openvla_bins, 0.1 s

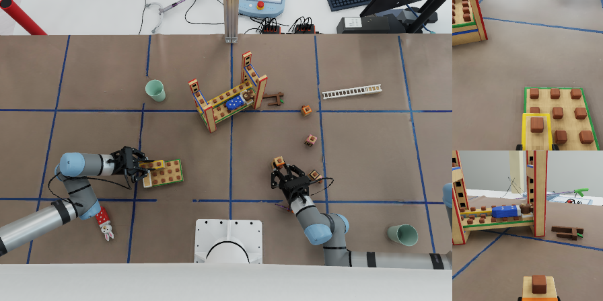R 210 54 1042, -28 -73 63, 95 -31 6, 32. L -304 61 1071, 65 6 76, 19 95 -24, 32. Camera 1103, -2 -24 -97

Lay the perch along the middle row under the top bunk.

128 127 127 128 127 128 138 128 128 128 128 128 128 0
